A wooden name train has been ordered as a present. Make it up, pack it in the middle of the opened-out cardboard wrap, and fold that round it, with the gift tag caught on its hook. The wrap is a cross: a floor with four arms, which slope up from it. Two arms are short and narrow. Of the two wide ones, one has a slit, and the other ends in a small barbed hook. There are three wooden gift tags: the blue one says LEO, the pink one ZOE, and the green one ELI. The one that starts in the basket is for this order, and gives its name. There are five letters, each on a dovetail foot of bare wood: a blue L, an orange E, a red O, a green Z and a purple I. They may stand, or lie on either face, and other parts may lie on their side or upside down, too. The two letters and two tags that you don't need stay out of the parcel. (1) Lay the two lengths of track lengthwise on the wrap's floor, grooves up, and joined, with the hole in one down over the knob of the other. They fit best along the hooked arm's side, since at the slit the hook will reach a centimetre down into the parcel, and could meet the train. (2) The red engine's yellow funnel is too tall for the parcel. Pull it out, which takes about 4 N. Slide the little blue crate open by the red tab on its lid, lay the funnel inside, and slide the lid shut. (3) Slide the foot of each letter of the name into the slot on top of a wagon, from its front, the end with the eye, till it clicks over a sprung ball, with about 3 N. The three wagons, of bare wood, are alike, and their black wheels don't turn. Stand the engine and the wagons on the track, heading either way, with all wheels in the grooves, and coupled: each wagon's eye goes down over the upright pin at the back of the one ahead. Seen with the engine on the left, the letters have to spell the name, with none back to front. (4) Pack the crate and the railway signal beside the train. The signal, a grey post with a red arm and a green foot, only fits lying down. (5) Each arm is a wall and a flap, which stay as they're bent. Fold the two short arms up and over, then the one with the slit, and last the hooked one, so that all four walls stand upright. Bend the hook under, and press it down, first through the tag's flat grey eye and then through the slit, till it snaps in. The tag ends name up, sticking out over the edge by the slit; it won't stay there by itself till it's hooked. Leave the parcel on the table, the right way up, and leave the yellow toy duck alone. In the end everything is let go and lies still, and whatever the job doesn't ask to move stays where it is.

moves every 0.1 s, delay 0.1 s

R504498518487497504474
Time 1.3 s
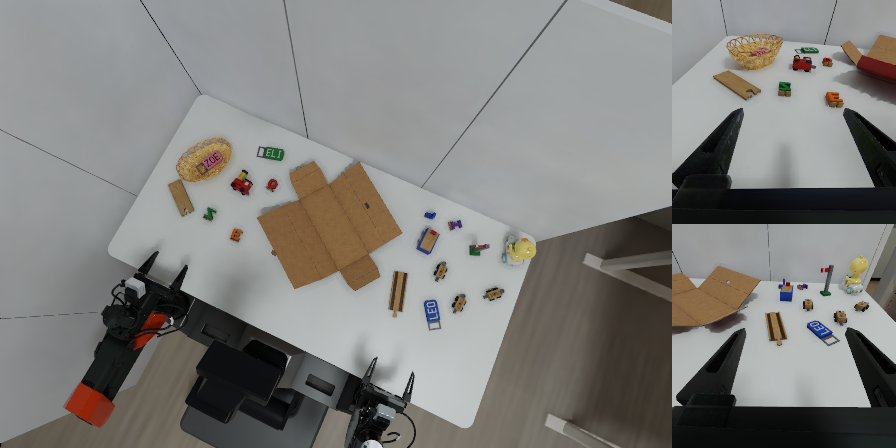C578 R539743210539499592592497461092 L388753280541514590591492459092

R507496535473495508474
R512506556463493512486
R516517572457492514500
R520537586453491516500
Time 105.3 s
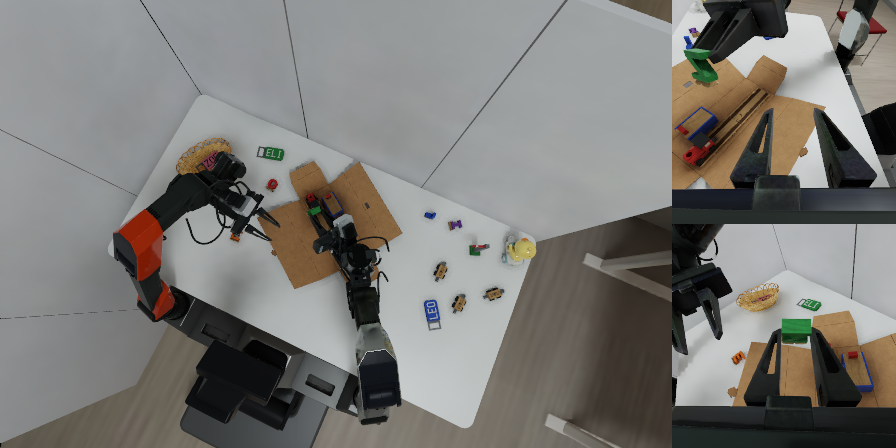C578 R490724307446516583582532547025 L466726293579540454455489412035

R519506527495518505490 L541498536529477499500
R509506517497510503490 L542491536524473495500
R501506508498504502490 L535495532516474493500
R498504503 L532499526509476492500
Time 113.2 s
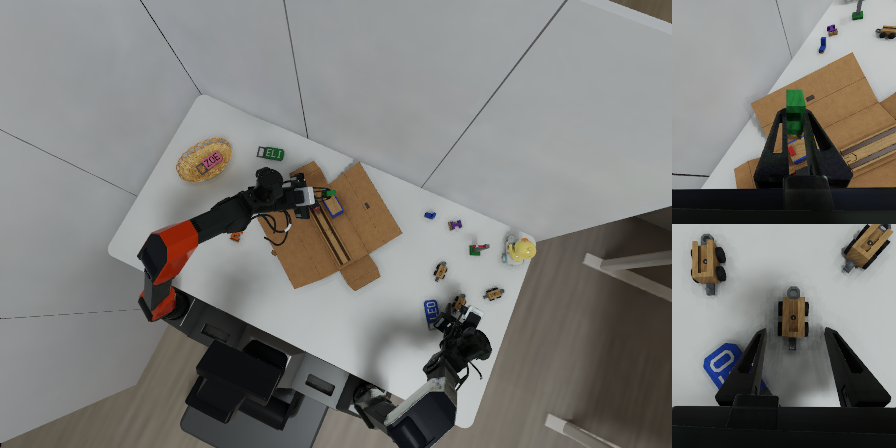C578 R592773245537570562586499450053 L499730320588541523512528405013

R499509502499501502485
R498505501500501501485
R499501501500500500492
hold
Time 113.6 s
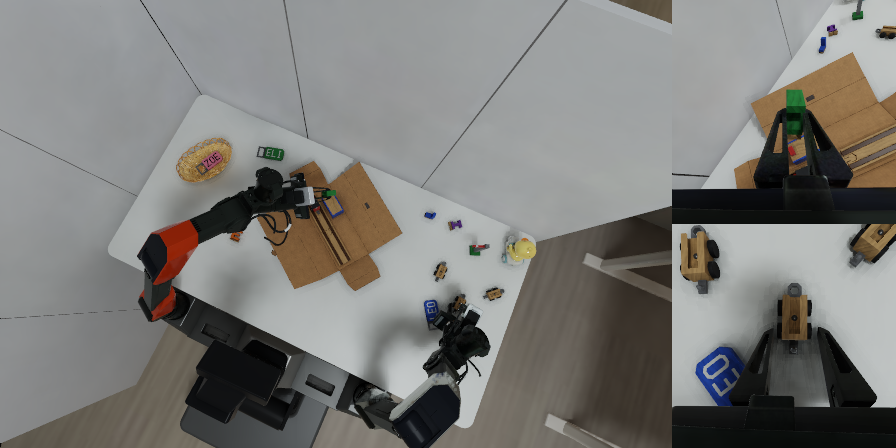C578 R592775245537570561586500449039 L499730320588541523512528405013

hold
hold
R499500500500500500479
R499500500500500500479
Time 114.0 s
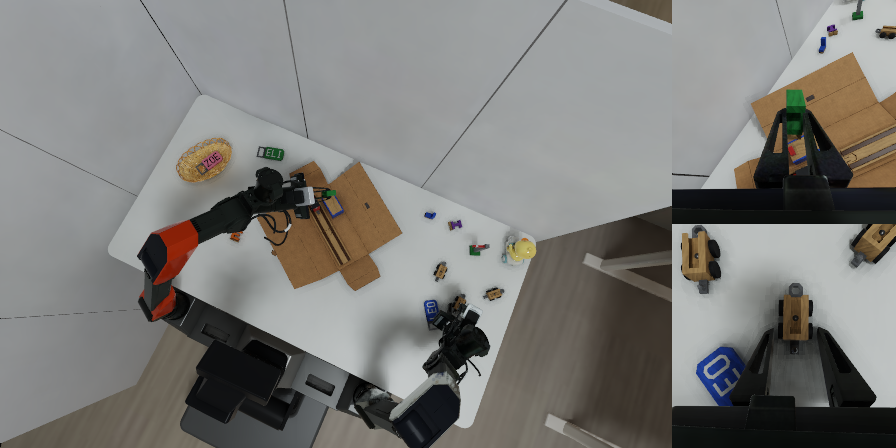C578 R592775245537570561586500449034 L499730320588541523512528405013

R500500500500500500489
R500500500500500500489
R500500500500500500489
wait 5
R499486498 L490499473501510504490
R499473495 L480497446503520508490
R483463502504491498490 L474493433502524508490
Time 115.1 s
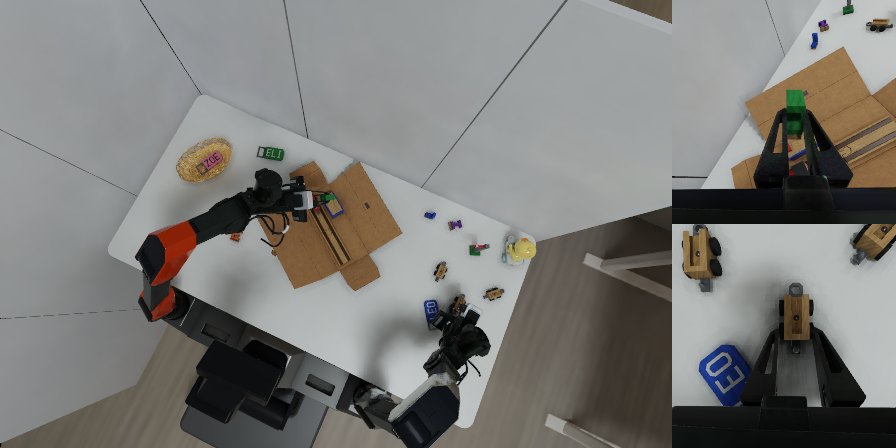C578 R591774244535572560586501449029 L496731314588545516502530404013

R469456511509483495490 L474491433502525507490
R451465518511476495490 L476496442501522506490
R440473524512470494490 L480497449500519504490
R434480525512468495490 L485498465500513503490
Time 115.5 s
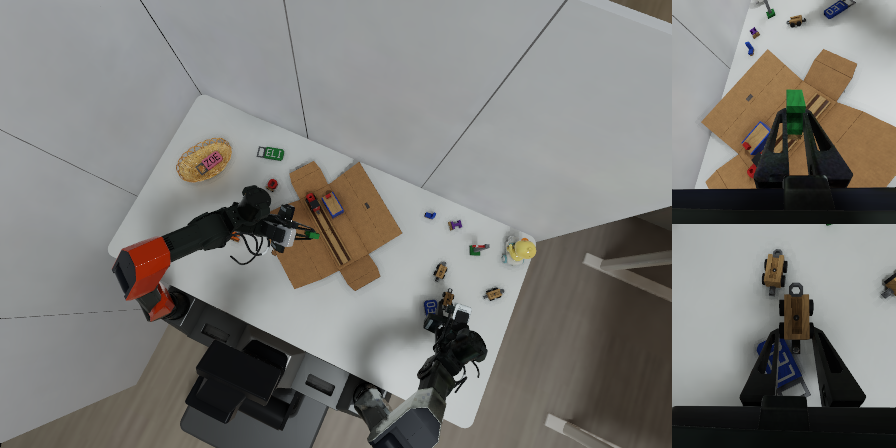C578 R577761249520564574596501473029 L487728289584552489469532410013

R434482525513468496490 L490499477500508502490
R434483525513468496490 L495500489500504501490
R434484525512468496490 L497501494
R434484526512467497490 L499501497
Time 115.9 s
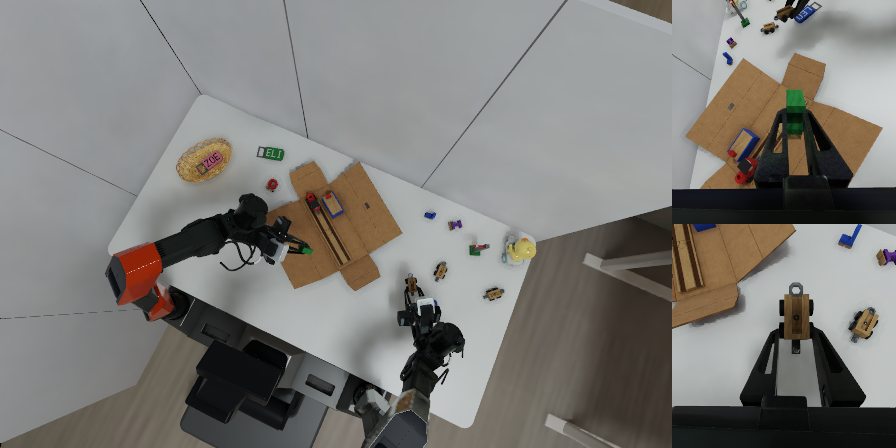C578 R551755259487550586599497517029 L484728282582554481460532414013

R434483527513467498490 L499500497
R434484527514467498490 L499500498
R433486526513467498490 L499500498
R434489525513467499490
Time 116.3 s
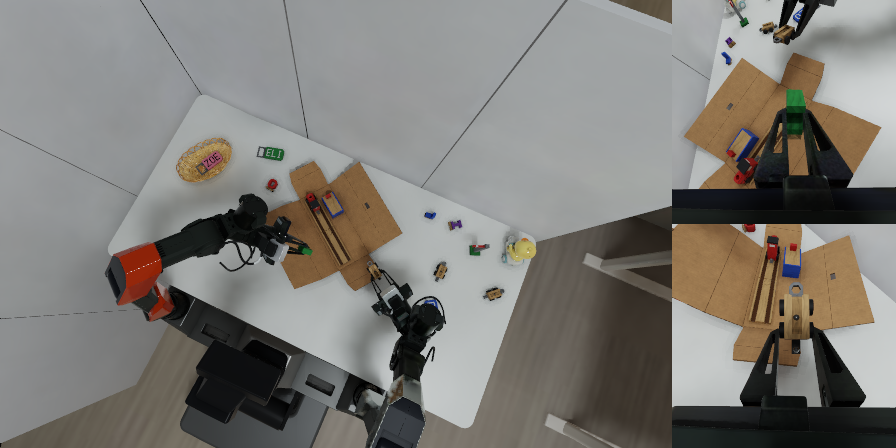C578 R526746269451534580581485556029 L484728282582554481459531414013

R434490525513468500490
R441494523511472501490
R447496521509474501490
R463501515506482501490
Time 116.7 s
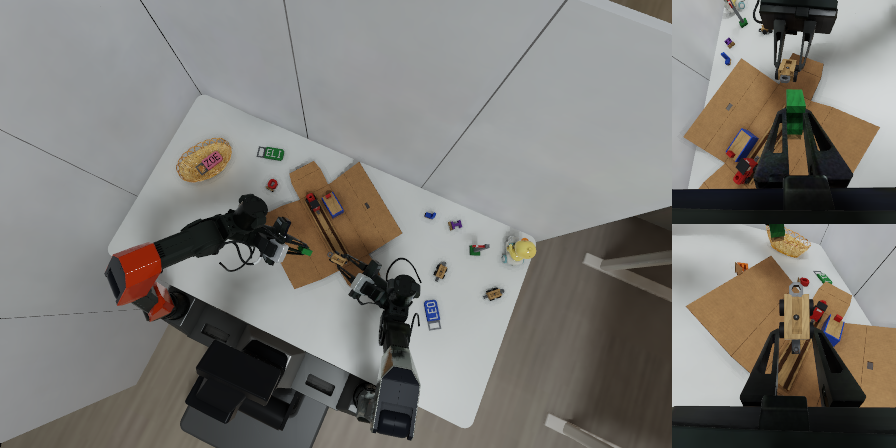C578 R503740277422520559552471580029 L484728282582554481459531414013

R475504510503489501490
R487505504501494500490
R495502502
hold
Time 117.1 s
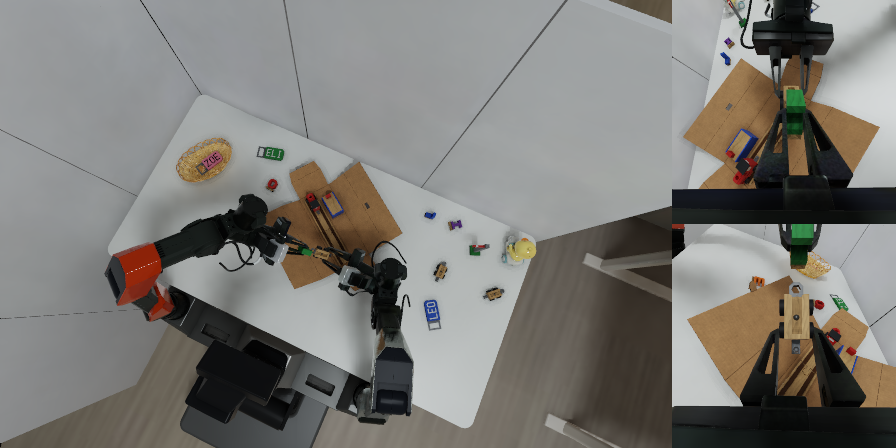C578 R494740280414518548541467585029 L484728281582554481459531414013

hold
hold
L502500499500500499490
L503500499501499498490
L509506498
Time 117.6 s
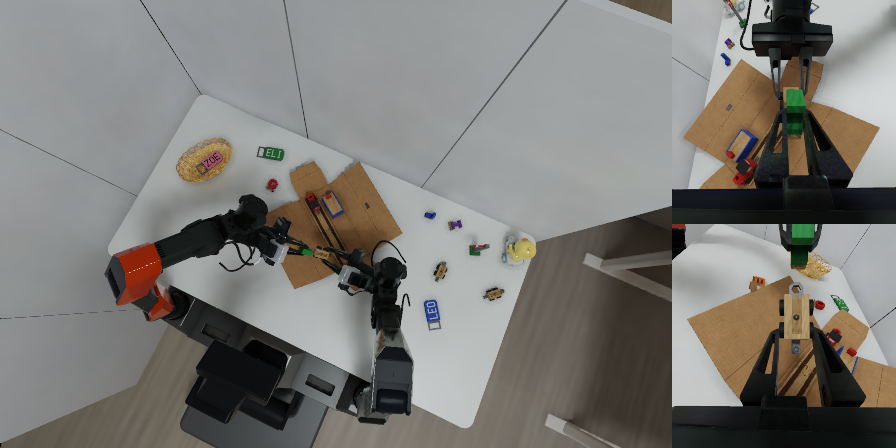C578 R494740280414518548541467585029 L484728281582554481459532414013

L513511498
L512511499
L509511501
L505506502
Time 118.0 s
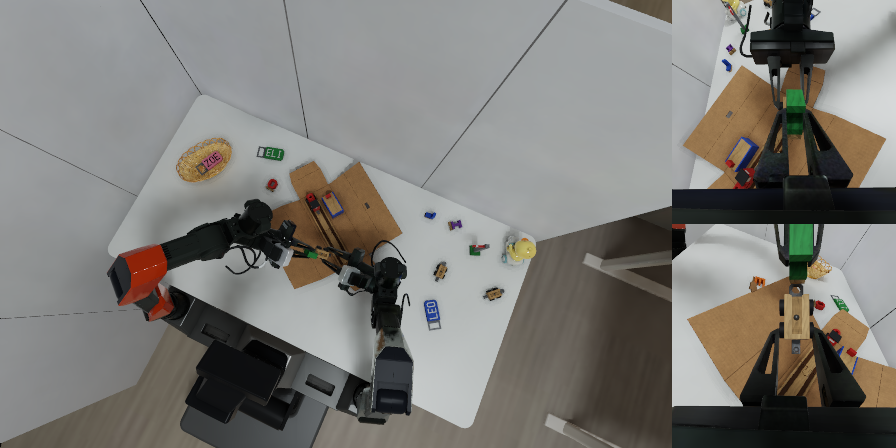C578 R494740280414517548540467585029 L488729280583552481459533415013

L502503502
L501502502
L502502502
L501502502
L501502502
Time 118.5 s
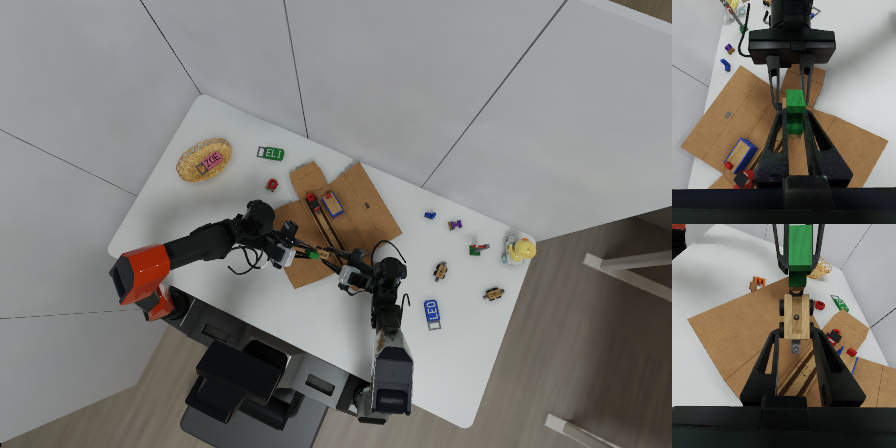C578 R494740280414517548540467585029 L488730280583552481459533415013

L501502502
L501502501
hold
hold
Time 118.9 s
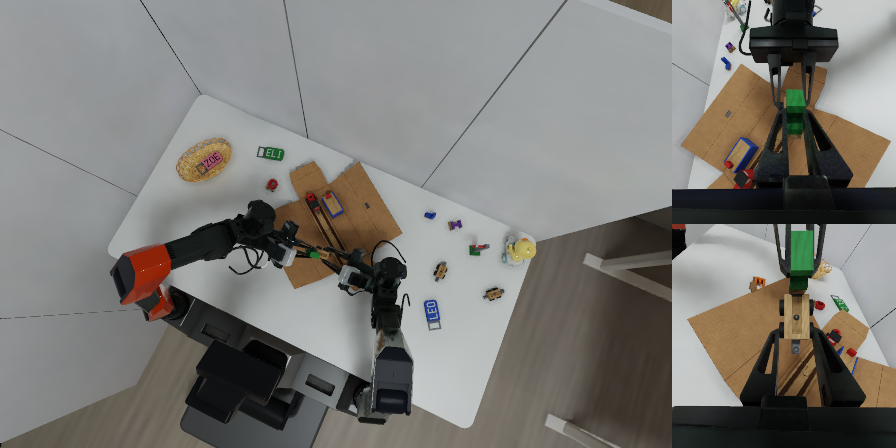C578 R494740280414517548540467585029 L489730280583553481460533414013

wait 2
L501501499
hold
L500502499
L502501499
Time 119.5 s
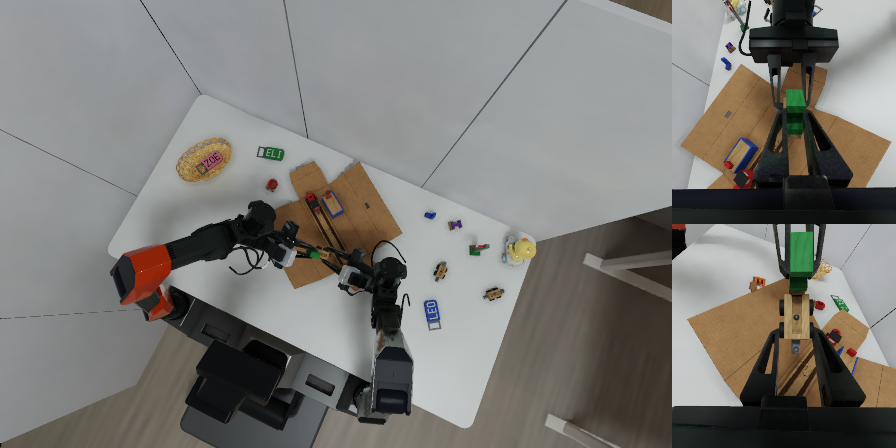C578 R494740280414517548540467585029 L489731280583553482460533414013

L503501499
L504500499
L503500500
L504501500
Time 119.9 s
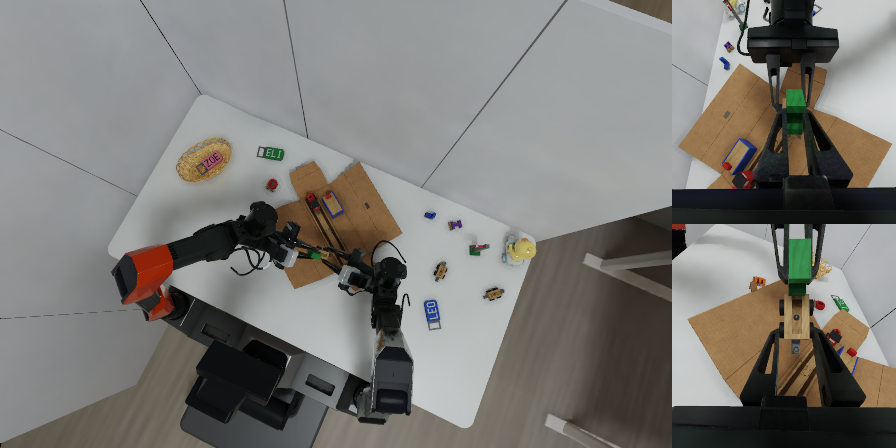C578 R494740280414518548540467585029 L490731279583553481460533414013

L506502499
L506503499
L505503499
L506503499
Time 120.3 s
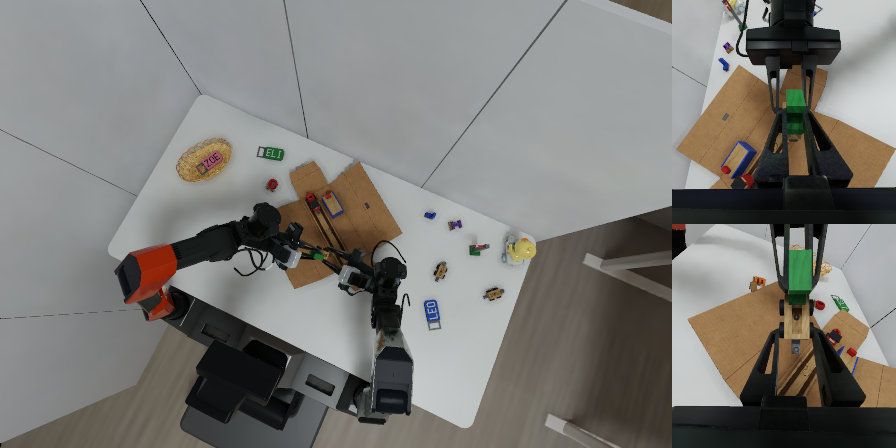C578 R494740280414518548540467585029 L491732279583553481460533414013

L505502499
L505503499
L506503500
L506503500
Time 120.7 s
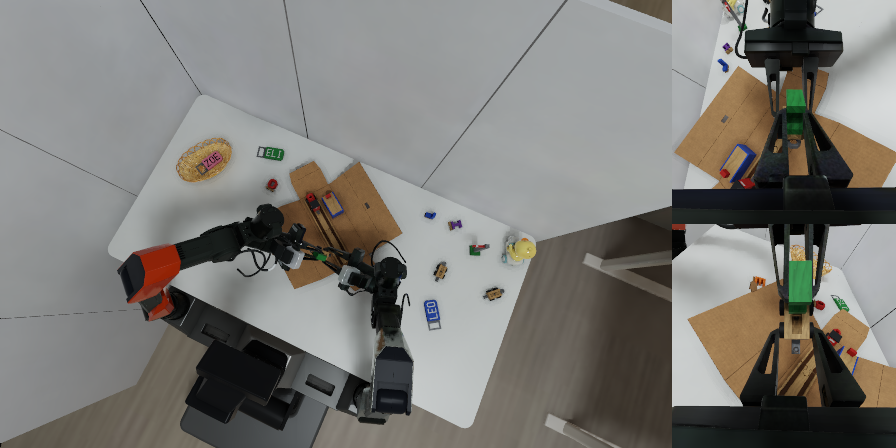C578 R494740280414518548540467585029 L493733279583553481460533414013

L506503500
L507503499
L506503500
L504502500
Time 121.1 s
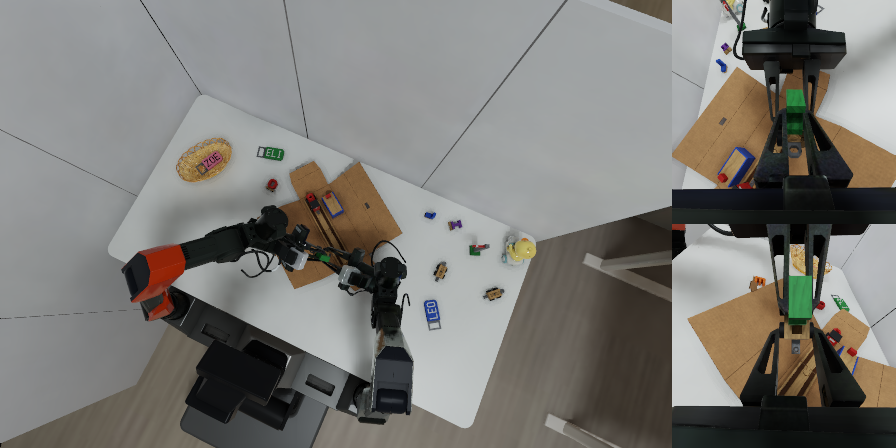C578 R494740280414518548540467585029 L495735278583553481460532414013

L503501500
L502500500
L502500500
hold
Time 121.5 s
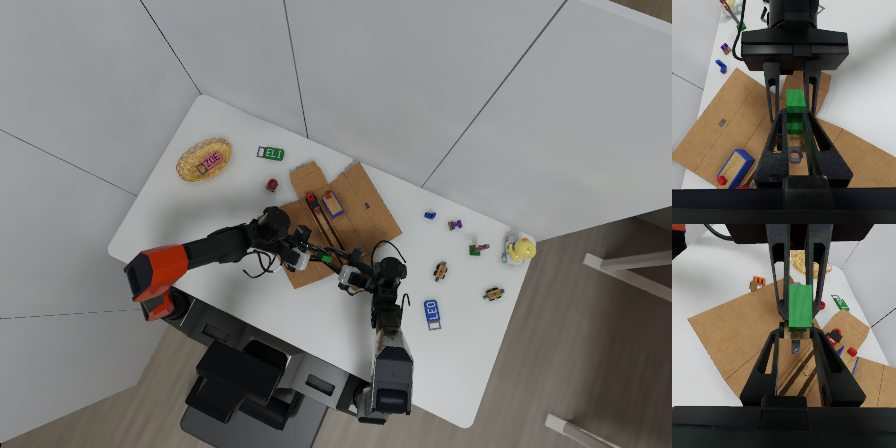C578 R494740280414518548540467585029 L496735278583553481460533414013

hold
L501500500500500499514
L501499500500500499511
L501499500500500500508
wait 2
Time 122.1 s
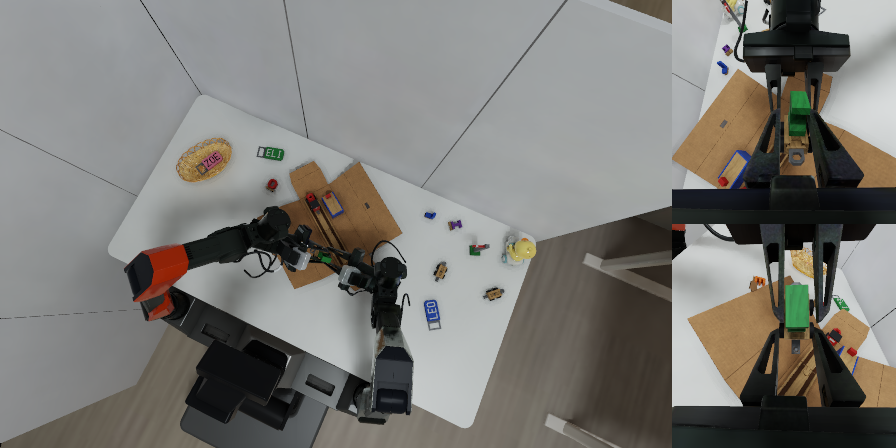C578 R494740280414518548540467585029 L496735278583553482460533414023

hold
L486493503
L473486506
L474483507
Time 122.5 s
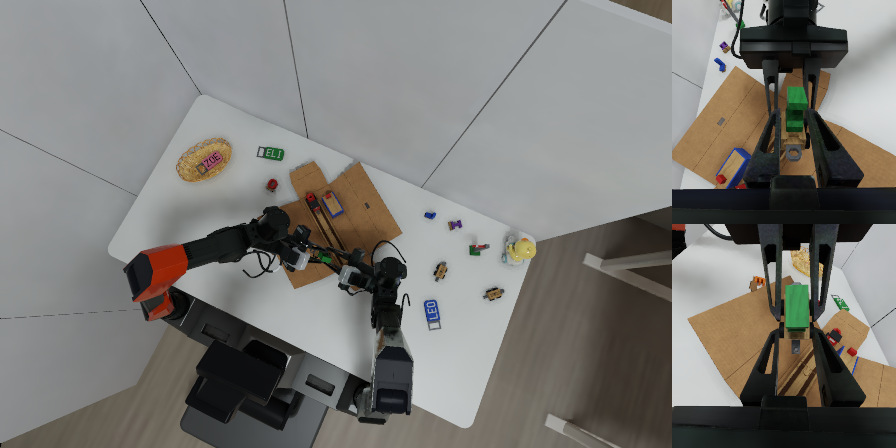C578 R494740280414518548540467585029 L494735279582554481460532414023

L482484505
R500518518485513498490 L473495523499488502500
R499535536471525496490 L459503544499476506500
R495543540468528494490 L462502542500478505500
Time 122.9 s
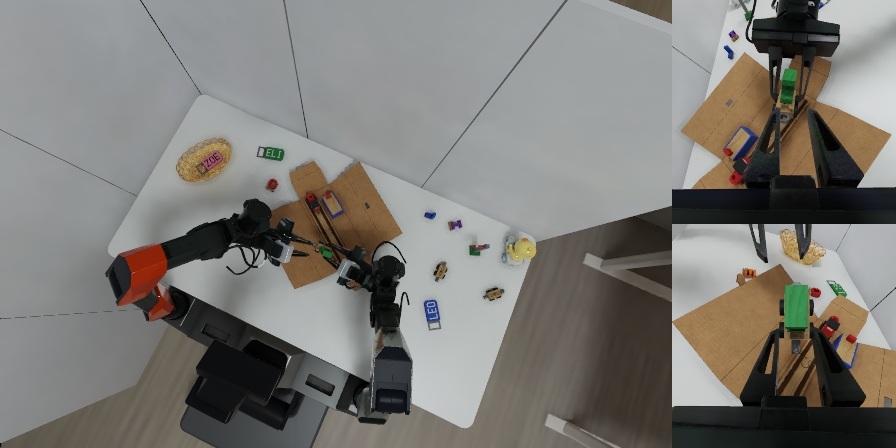C578 R495744286422526556552478583029 L484732285582556490469530410023

R492547540469528492490 L474499528500486502500
R491545537473526490490 L488501513500493501500
R490543535477524489490 L495501505
R489534524484516492490 L498499501
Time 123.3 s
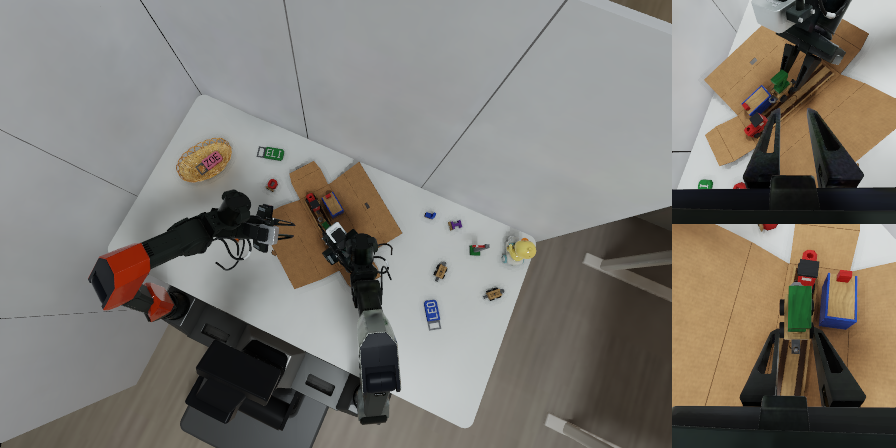C578 R496760302455559567582499557029 L475732295581558505484530406023

R489527515490509495490
R494518506494505497490
R496509502497501499490
R499503500
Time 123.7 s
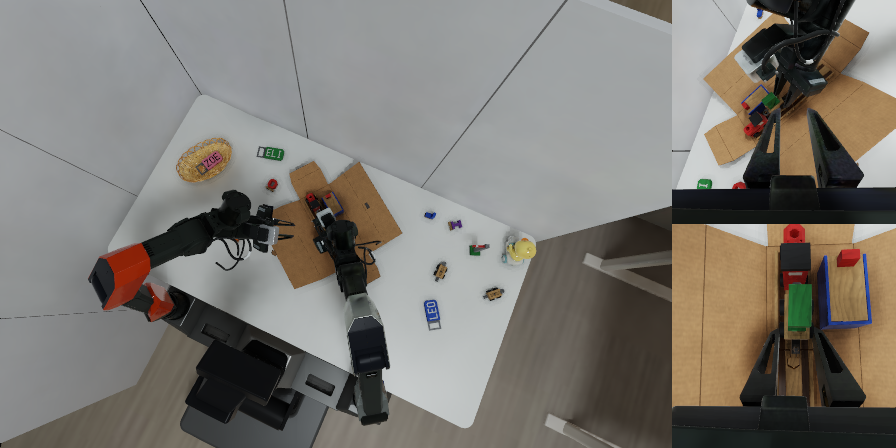C578 R493768307467570564589499546029 L475732295581559505484530406023

hold
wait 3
R500505501
R499510502
R499511501
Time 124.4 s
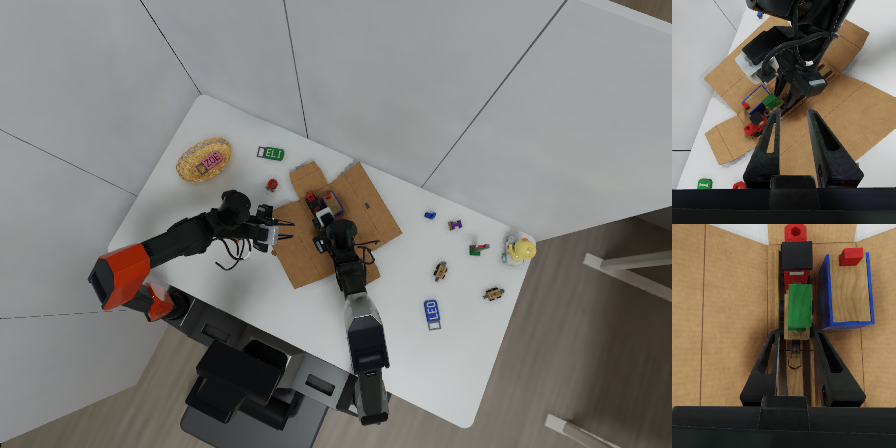C578 R493768308467570564589500546029 L475732295581559505484530406023

R499512500
R499507499
R499503500
hold
